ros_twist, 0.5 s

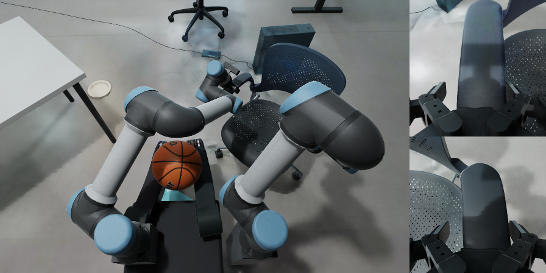R 472 -637 645, 28 -25 -93, -66 -75 0, 85. L 796 -207 627, 37 -37 -85, -71 -70 0, 85. Camera -123 -32 1622, 51 -2 -86, -3 -100 0

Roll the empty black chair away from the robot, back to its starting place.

right_twist: {linear: {x: 0.005, y: 0.005, z: 0.000}, angular: {x: 0.00, y: 0.00, z: 0.00}}
right_gripper: {position: 0.085}
left_twist: {linear: {x: 0.007, y: 0.008, z: -0.001}, angular: {x: 0.00, y: 0.00, z: 0.00}}
left_gripper: {position: 0.085}
